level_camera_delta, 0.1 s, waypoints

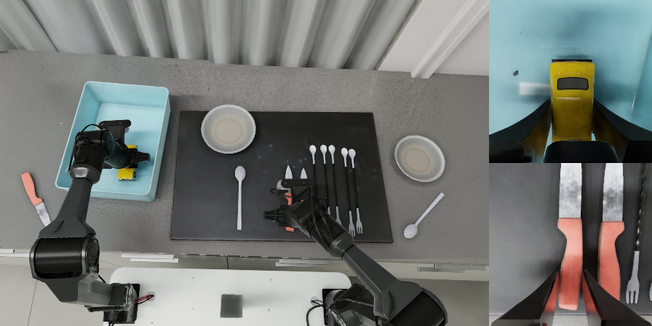R 155 895 209, -1 98 19, 100 1 -3, 26. L -295 891 358, 3 98 17, 100 -3 2, 41. Camera 921, 3 93 38, 100 -3 0

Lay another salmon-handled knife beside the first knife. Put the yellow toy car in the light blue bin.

R501510497495499495508 L503511497496497495459
